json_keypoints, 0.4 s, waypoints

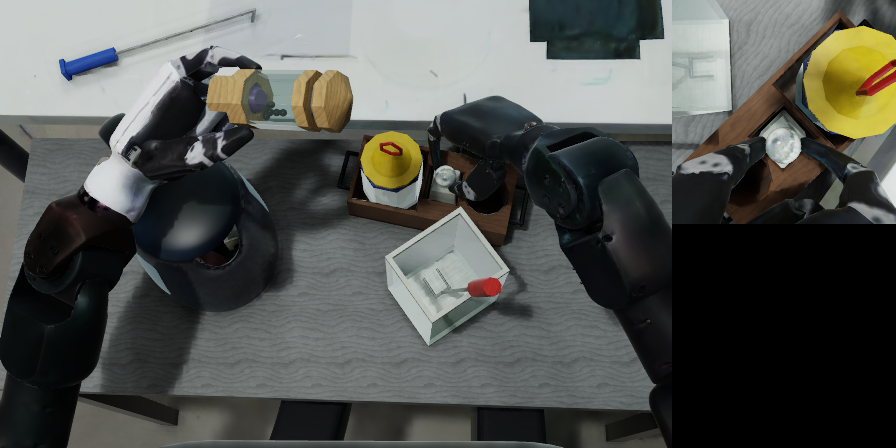R 488 -40 -13, -19 27 -94, 82 57 0, 22, tips 0 100 167, -3 145 180, -10 98 117, -31 99 119, -48 100 120. L 431 127 281, -20 -90 40, 96 -11 24, 41, tips -8 106 159, -6 171 167, 8 110 110, 33 113 109, 41 115 111. Camera 148 -3 849, 31 9 -95, 5 -100 -8
{"right": {"points": [510.5, -72.6, 100.3, 470.6, -52.3, -13.0, 505.6, -28.2, -13.0], "thumb": [-0.3, 99.8, 166.6], "index": [-2.6, 145.1, 180.5], "middle": [-9.7, 97.9, 117.1], "ring": [-30.7, 99.1, 119.1], "little": [-47.8, 100.4, 120.4]}, "left": {"points": [455.5, 234.0, 233.5, 460.9, 123.2, 288.6, 401.9, 129.9, 273.9], "thumb": [-7.8, 106.1, 159.1], "index": [-6.4, 171.1, 167.4], "middle": [7.8, 109.7, 109.9], "ring": [32.6, 112.7, 109.3], "little": [41.3, 114.6, 111.1]}}

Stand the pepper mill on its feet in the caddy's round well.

{"right": {"points": [511.0, -72.6, 92.8, 480.3, -45.7, -20.5, 496.8, -34.4, -20.6], "thumb": [-0.3, 99.6, 166.7], "index": [-2.6, 145.0, 180.4]}, "left": {"points": [455.3, 233.9, 233.6, 440.8, 125.4, 283.7, 421.5, 127.6, 278.9], "thumb": [-7.8, 105.9, 159.1], "index": [-6.4, 170.9, 167.4], "middle": [7.8, 109.7, 109.8]}}
